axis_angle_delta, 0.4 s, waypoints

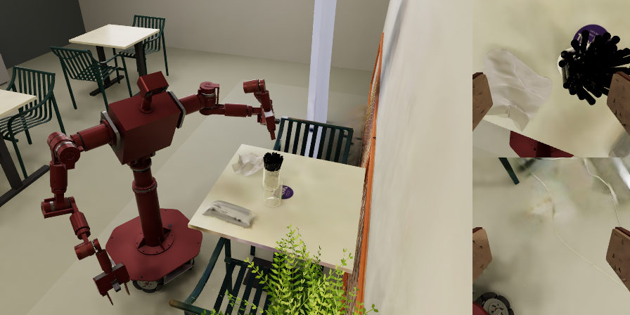R 473 -413 -217, 42 0 -91, -1 -100 -1, 74. L 474 553 302, 13 17 -98, 81 -59 0, 74. Base. Head 0 44. Camera 1597 -652 1266, -63 54 -56, 65 76 0

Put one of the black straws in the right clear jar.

right position: 0.0 -0.1 0.0; rotation: -0.97 -0.13 -0.22 0.1
left position: 0.1 -0.1 0.0; rotation: -0.34 0.19 -0.92 0.9
base: 1.9 -0.6 -2.2
head: 0.0 -0.1
